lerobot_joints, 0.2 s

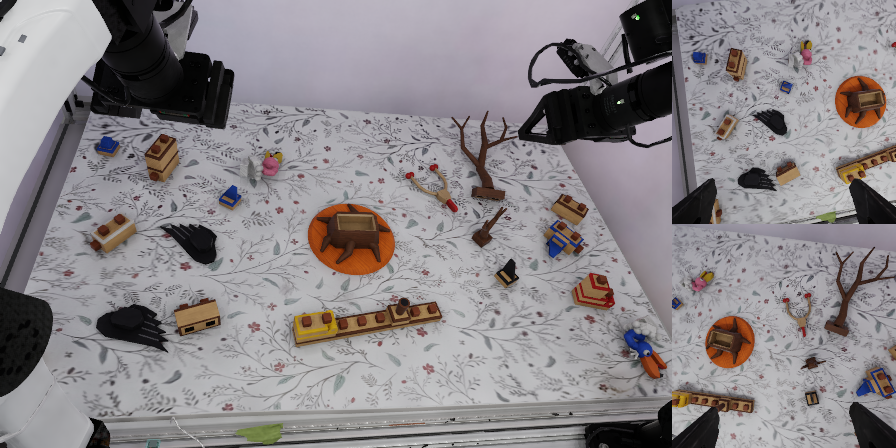R joints 28 99 113 -72 0 13, 371 -219 309, 50 24 -83, 26 -96 -13, 95. L joints -18 94 114 -83 -1 -9, 340 293 325, 46 -13 -88, -17 -98 6, 95. Camera -122 206 699, 62 -18 -77, -10 -98 15
{"right_j1.pos": 28.3, "right_j2.pos": 99.0, "right_j3.pos": 113.5, "right_j4.pos": -71.8, "right_j5.pos": -0.4, "right_j6.pos": 12.7, "right_grip.pos": 100, "left_j1.pos": -18.2, "left_j2.pos": 94.1, "left_j3.pos": 114.5, "left_j4.pos": -83.1, "left_j5.pos": -1.5, "left_j6.pos": -9.3, "left_grip.pos": 100}

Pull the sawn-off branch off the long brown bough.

{"right_j1.pos": 26.1, "right_j2.pos": 99.7, "right_j3.pos": 120.5, "right_j4.pos": -83.9, "right_j5.pos": 1.4, "right_j6.pos": 7.8, "right_grip.pos": 100, "left_j1.pos": -19.9, "left_j2.pos": 96.8, "left_j3.pos": 121.0, "left_j4.pos": -91.0, "left_j5.pos": -2.8, "left_j6.pos": -6.6, "left_grip.pos": 100}
